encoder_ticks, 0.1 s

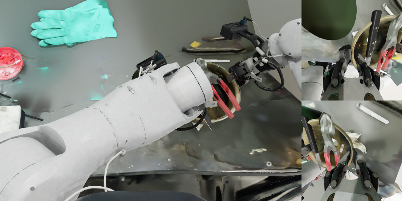R joints 27 -52 -31 -50 40 -21 78, 553 -297 99, 7 39 -92, 45 -83 -32, 8. L joints 135 111 -135 -62 -136 49 -4, 475 -141 103, 31 -13 -94, 41 -87 26, 9. Camera 151 1 871, 40 -9 -91, -4 -100 8
2354,1460,1690,1480,2502,1807,2938,8,3589,3310,516,1339,498,2603,1998,9

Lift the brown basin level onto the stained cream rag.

2350,1461,1691,1478,2502,1807,2930,0,3594,3311,515,1339,498,2599,1998,0
